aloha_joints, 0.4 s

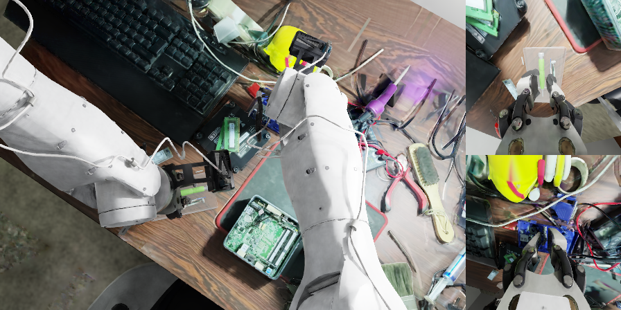R joints -19 -112 17 -16 -19 25 49, 543 98 25, 30 17 -94, 19 -97 -11, 12. L joints -13 -54 56 -119 -6 34 -17, 291 175 17, 24 -13 -96, -72 -69 -8, 14. Camera 221 20 894, 20 13 -97, 54 -84 0
[-0.224, -0.939, 0.982, -2.082, -0.106, 0.586, -0.303, 0.12, -0.335, -1.947, 0.301, -0.273, -0.335, 0.437, 0.859, 0.10]

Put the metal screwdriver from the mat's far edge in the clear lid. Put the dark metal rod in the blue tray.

[-0.367, -0.937, 0.967, -2.165, -0.101, 0.571, -0.374, 0.11, -0.343, -1.580, 0.256, -0.945, -0.358, 0.589, 1.062, 0.10]
